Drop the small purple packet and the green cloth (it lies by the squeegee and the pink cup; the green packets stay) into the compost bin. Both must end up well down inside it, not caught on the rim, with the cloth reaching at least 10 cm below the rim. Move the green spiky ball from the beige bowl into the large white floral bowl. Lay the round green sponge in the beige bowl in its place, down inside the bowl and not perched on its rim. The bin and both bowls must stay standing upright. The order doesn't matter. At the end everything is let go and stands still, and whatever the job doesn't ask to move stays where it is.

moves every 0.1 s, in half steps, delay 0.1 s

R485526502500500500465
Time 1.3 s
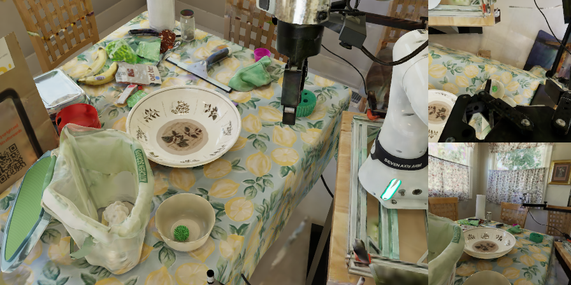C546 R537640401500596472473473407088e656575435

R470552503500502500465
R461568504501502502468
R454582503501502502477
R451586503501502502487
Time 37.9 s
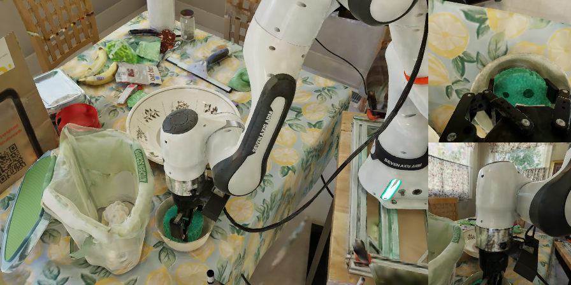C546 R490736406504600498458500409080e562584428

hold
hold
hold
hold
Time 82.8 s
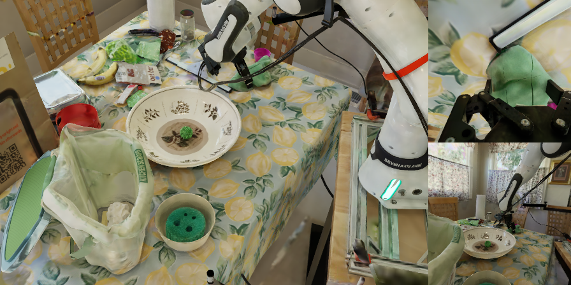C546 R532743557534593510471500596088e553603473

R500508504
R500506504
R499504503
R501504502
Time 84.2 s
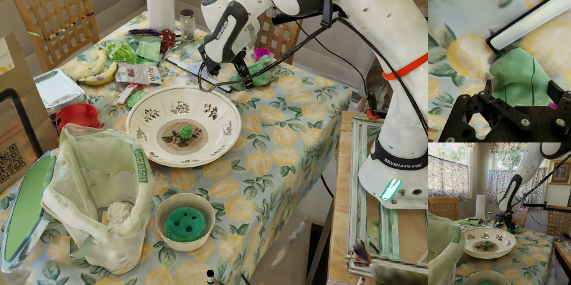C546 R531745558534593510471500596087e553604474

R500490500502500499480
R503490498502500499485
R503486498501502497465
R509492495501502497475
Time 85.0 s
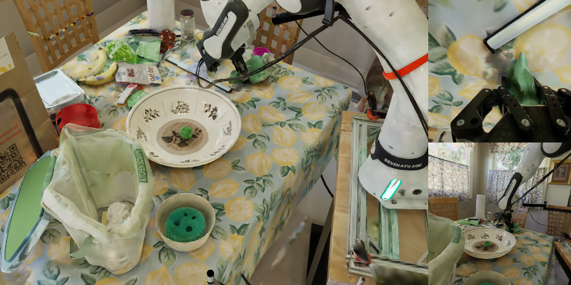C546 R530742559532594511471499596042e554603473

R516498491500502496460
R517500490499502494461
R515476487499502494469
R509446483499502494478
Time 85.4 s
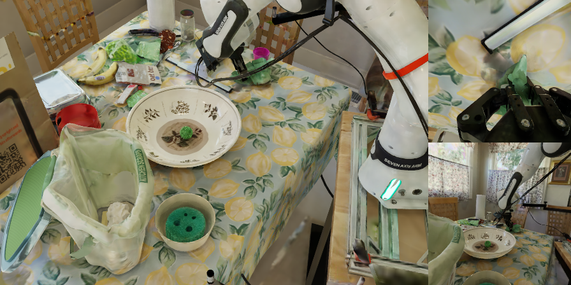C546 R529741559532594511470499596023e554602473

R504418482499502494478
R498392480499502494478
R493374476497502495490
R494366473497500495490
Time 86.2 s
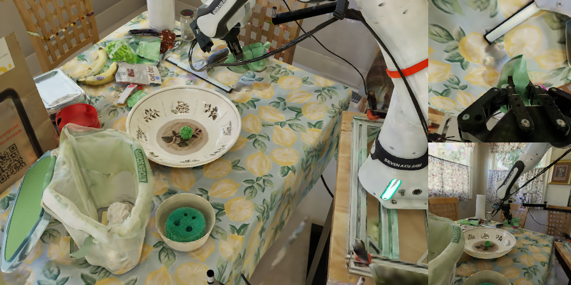C546 R524724559531595511471498596021e558595469

R523472480498500492490
R522472478498500492490
R519474480499502494490
R511478482
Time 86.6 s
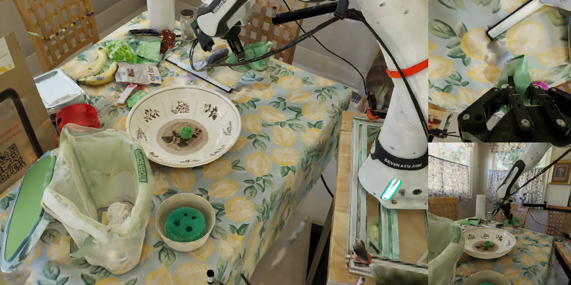C546 R526723558533594511470499595020e558594468

R506484487
R503492494
hold
R501504502
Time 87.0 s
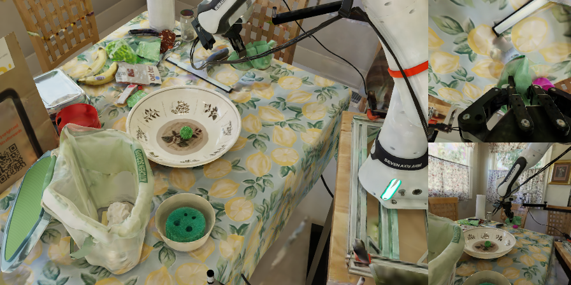C546 R527720556534593510471500596020e560591466

R499504503
R498504504
R496504505
R496504505
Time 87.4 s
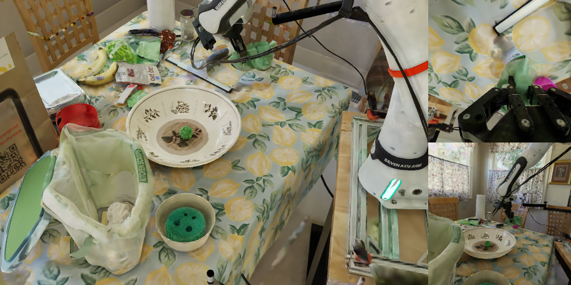C546 R528720556534593510472500596019e560591466

R496504505
R496504505
R496504505
R496504505
R496504505
R496504505
R496504505
R496504505
R496504505
R496502505
R496502505
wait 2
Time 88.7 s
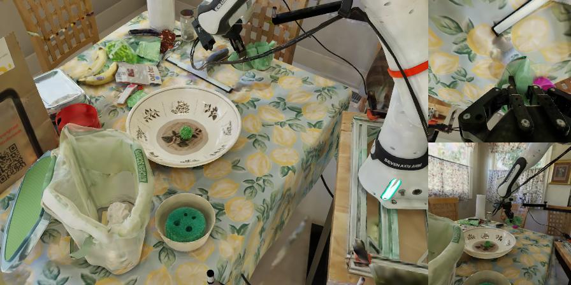C546 R527720556534593511471500596018e559592467

hold
hold
hold
hold
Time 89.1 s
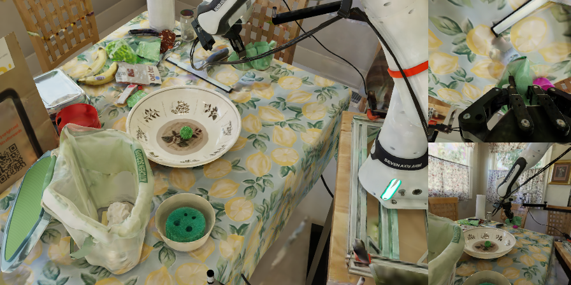C546 R527720557534593511471500596018e559592467

hold
hold
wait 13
R486472483498496501490
R471444466497492502490
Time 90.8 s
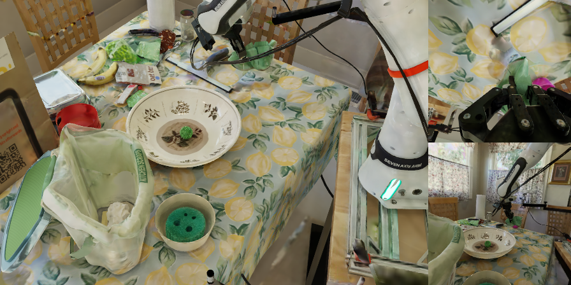C546 R527720557534593511471500596018e560591466

R455418433493486504490
R450398404490484503490
R450392379488480500490
R456396366487478501490
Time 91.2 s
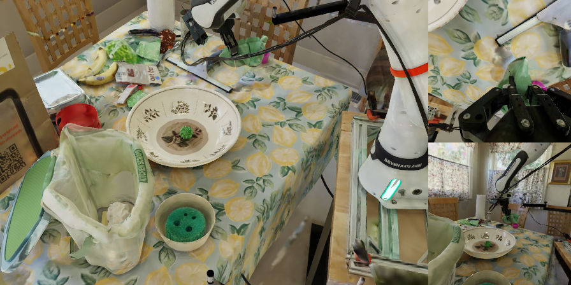C546 R518712551530595511467499594018e562587463

R469414373488478500490
R483430385490480499490
R492440397490482499490
R506460425494488497490
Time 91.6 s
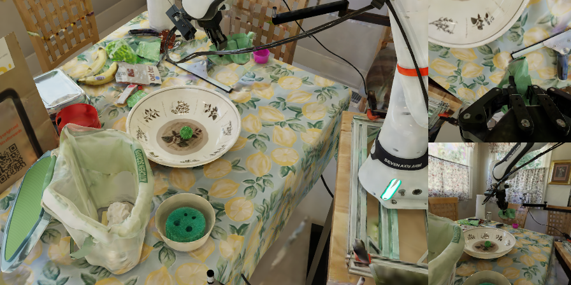C546 R508699535526596510457503590018e569580456

R505462428494488497490
R501460426494488497490
R495456413492484498490
R501462428494488497490
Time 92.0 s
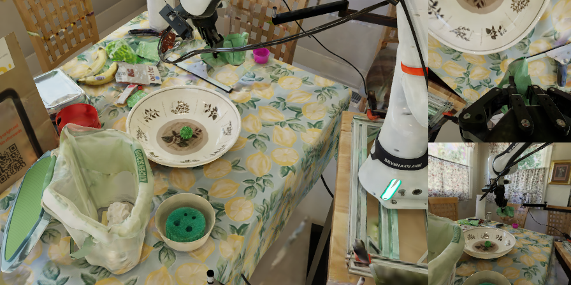C546 R504694526524597509452504587018e573577454

R501460426494486497490
R500460424494484497490
R497456417494482497490
R503466432495486496490
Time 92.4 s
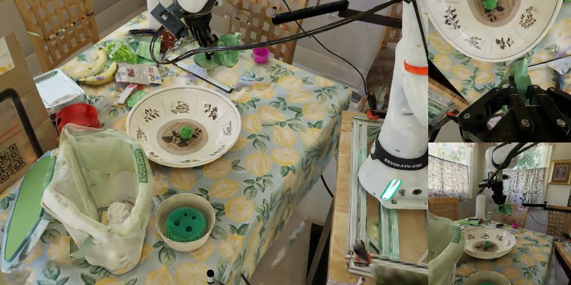C546 R499689516522597507446506584018e576574451

R502464430496484498490
R501464428495484498490
R498460419495482498490
R505468433495484496490
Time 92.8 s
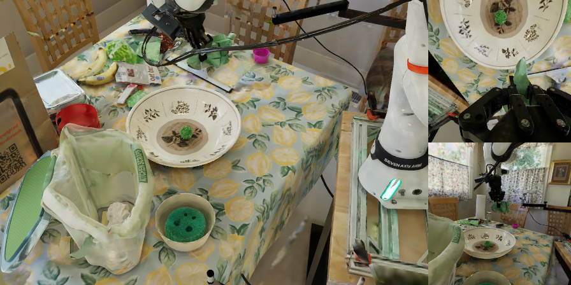C546 R494684507519598507441506580018e579572449

R503466429494484497490
R501466428494482497490
R494462421495480498490
R500470436494484497490
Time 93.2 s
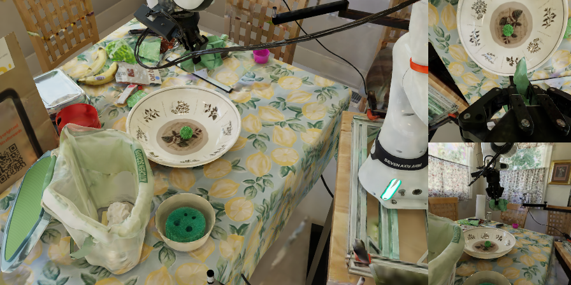C546 R490679497517598506435506576018e582571447

R498468432495482498490
R495468430494482497490
R489464419493480499490
R495470434494484497490
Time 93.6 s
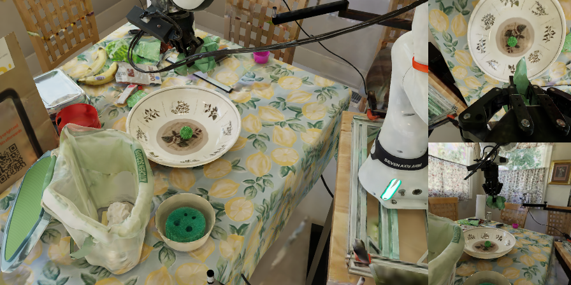C546 R486674488514599506430505571018e585570446

R491470432494482497490
R489468428492482498490
R484466419492480498490
R491474436494484497490
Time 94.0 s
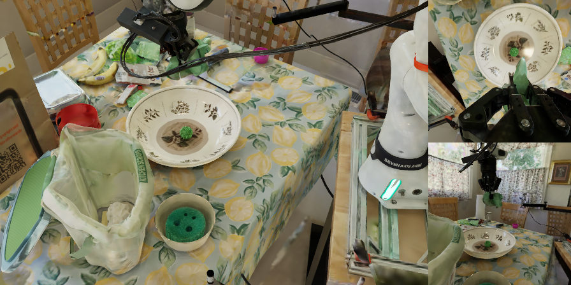C546 R482670478511599506424505565018e586569444

R491472432494484497490
R489472428492482498490
R483468418492480498490
R491476436494484497490
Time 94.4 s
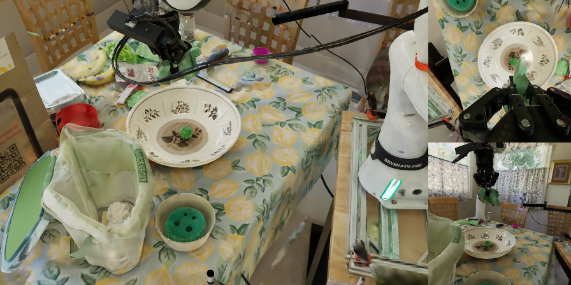C546 R477666468509600505420504560018e586569442

R489476432495484498490
R487476429495484498490
R483474418495482498490
R490480434495484496490
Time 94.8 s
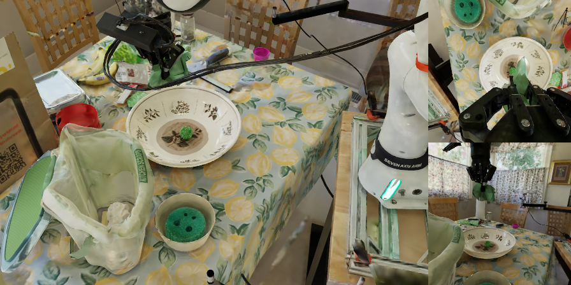C546 R473662458506600504416503554018e586569441

R489482432495484496490
R484484431495484496490
R478484421495482496490
R483492438497486495490
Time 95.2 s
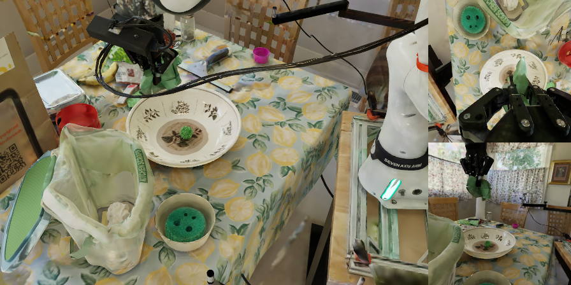C546 R469657448503600503412501548018e585569439

R480496433497486495490
R476500429497486495490
R470500418497484495490
R478502437499486494490
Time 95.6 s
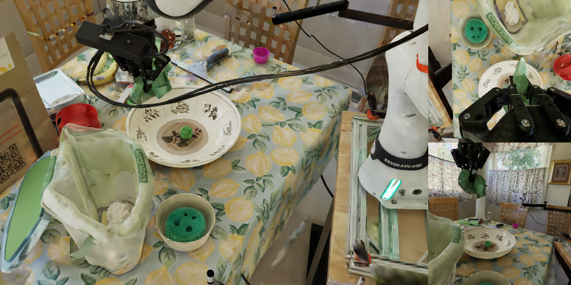C546 R465655438501600502410500543018e584570437

R476508433499486494490
R474512430499486494490
R470514418497486495490
R477514435499488494490
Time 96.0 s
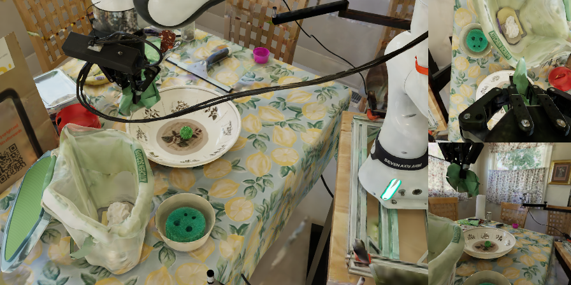C546 R460654428499600501407499537018e580571435

R476524433500490496490
R475534431500490496490
R469542421500490496490
R474536439500492496490
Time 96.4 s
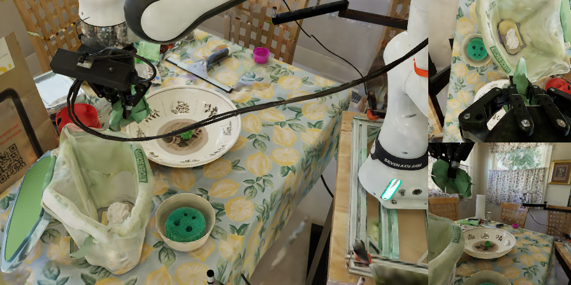C546 R457655418499600500405499532017e577573433

R472552442
R471566445
R469580442
R476566454
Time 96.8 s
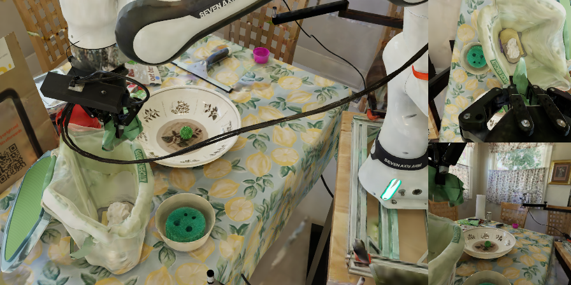C546 R454661409499600500404499529017e572576430

R480576461
R484582468
R486586471
R491578475
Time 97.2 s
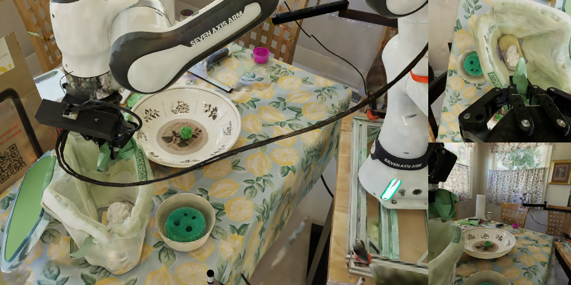C546 R451671404500600500404500529017e567580428

R496574481
R501564486
R505556488
R507552489
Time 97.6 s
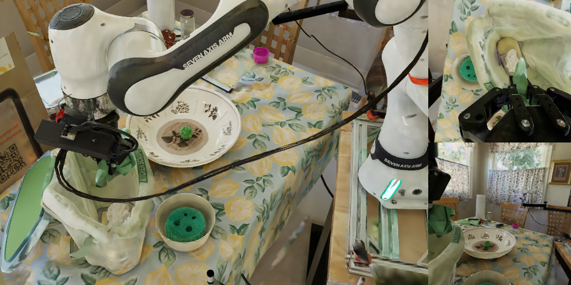C546 R449679402500600500404500529017e564583426

R508546491
R511542491
R511540491
R511538491
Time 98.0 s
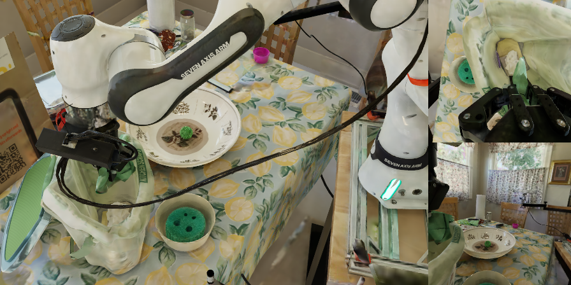C546 R448684402500600500404500529017e562584426

R511538491
R511534491
R512530493
R512524493
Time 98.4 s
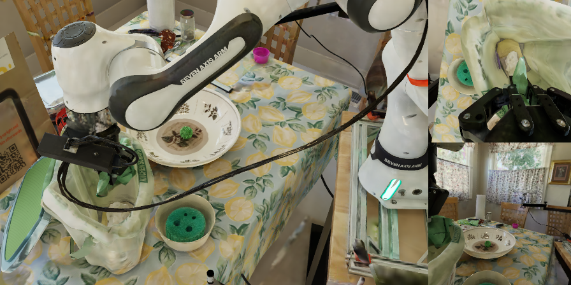C546 R448686402500600500404500529017e562585426

R512522493
R512520493
R512520493
R509518495
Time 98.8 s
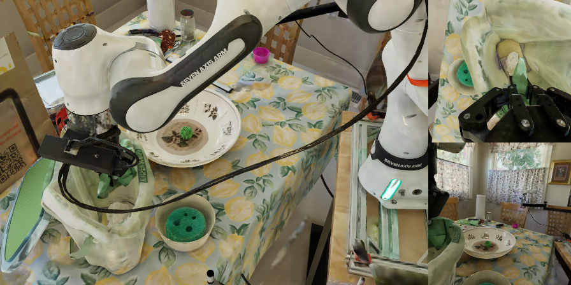C546 R449687401500600499404500529017e561585425

R506512499
R502506503
R498500505
R498496504
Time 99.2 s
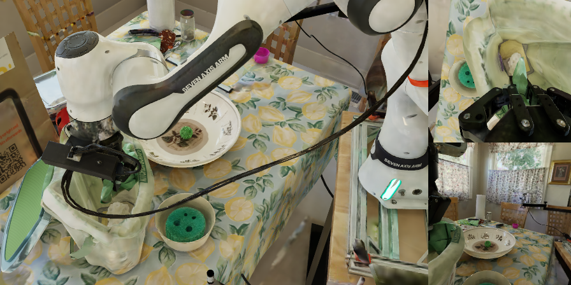C546 R450689400501600500404501529017e561585425

R499496503
hold
hold
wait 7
R500496500500498500540
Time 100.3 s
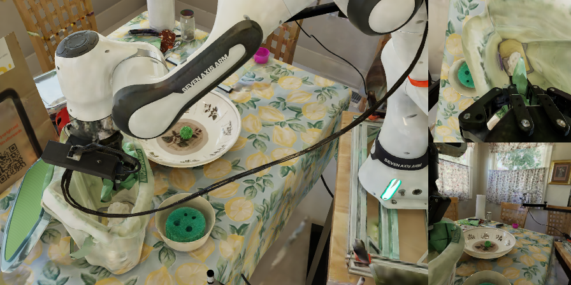C546 R450689401500600500405500530017e561585424

R500496500500498500540
R500498500500498500540
R500498500500498500540
R502498499500498500540
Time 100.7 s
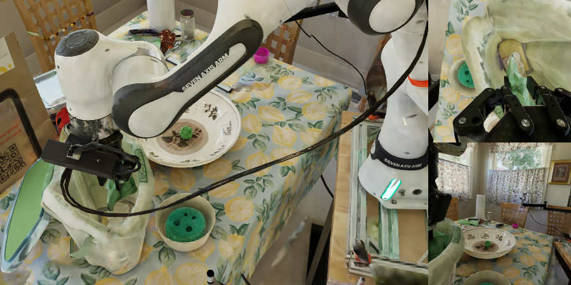C546 R450689401500600500405500530040e562585425

R502496499500498500535
R502482499500500500526
R503468501500500500517
R503434501500500500509
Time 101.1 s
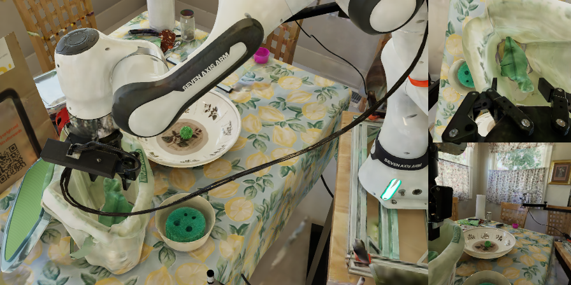C546 R449688401499600500404500529075e562584425

R505404502
R509380504
R510368506
R510374506
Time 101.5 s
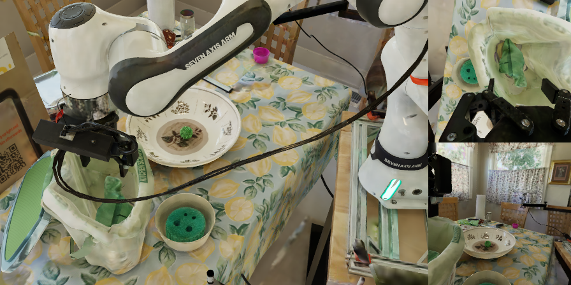C546 R449674400498600499404498529080e565582426

R508388507
R507430508504500495500
R504468507504500495500
R502496508504500495500
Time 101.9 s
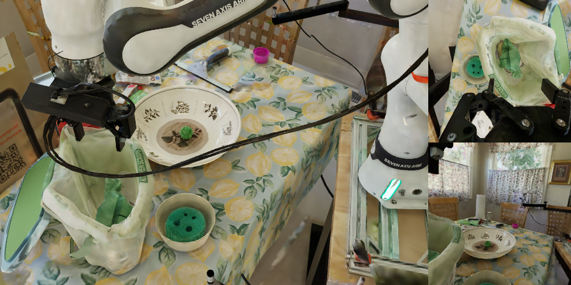C546 R450657400498600498404498529080e568579427

R502510508504500495500
R500510509504500495500
R500510509504500495500
R498510508504500495500
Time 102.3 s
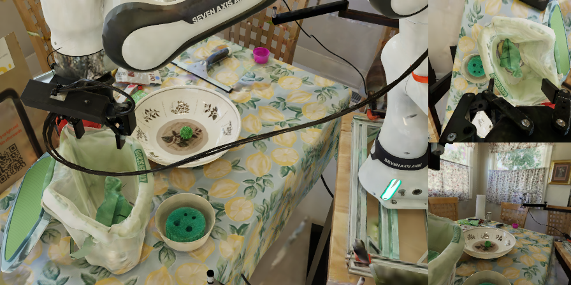C546 R450657400498600498404499529080e568579427

R497506506
R493504504
R495500503
hold
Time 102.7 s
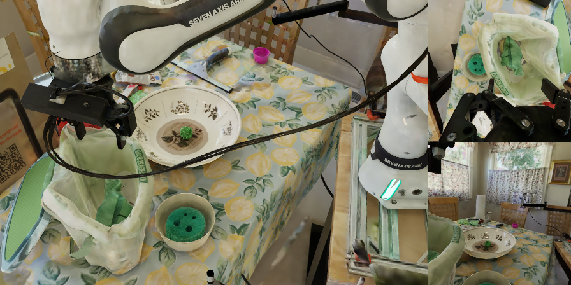C546 R450658401500600500404500529080e567580426

hold
hold
hold
hold
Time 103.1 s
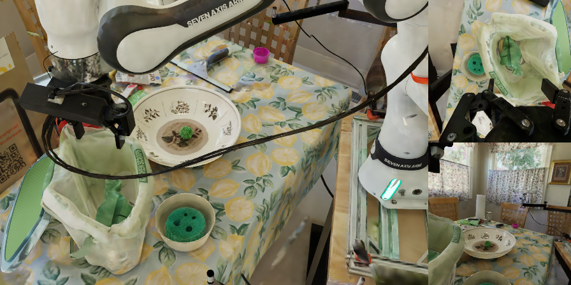C546 R450658401500600500404500529080e567580426

hold
hold
hold
hold
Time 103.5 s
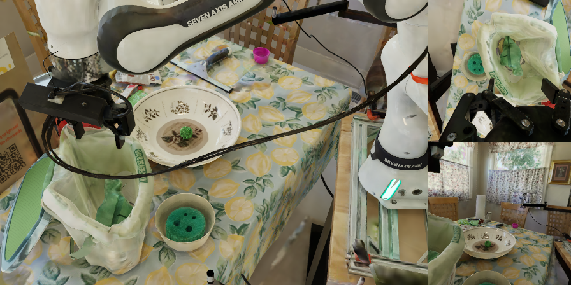C546 R449658401500600500404500529080e567580426

hold
hold
hold
hold
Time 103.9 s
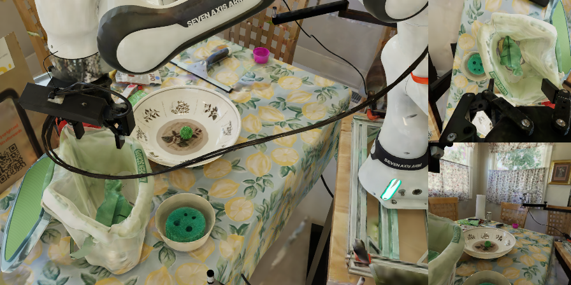C546 R449658401500600500404500529080e567580426

hold
hold
hold
hold
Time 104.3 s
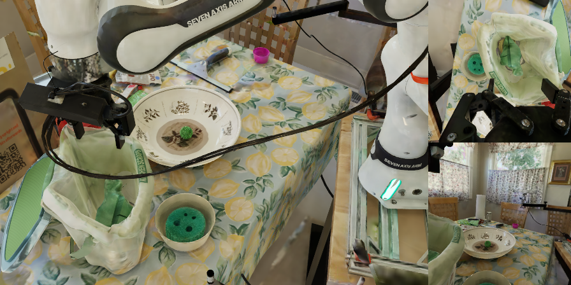C546 R449658401500600500404500529080e567580426

done
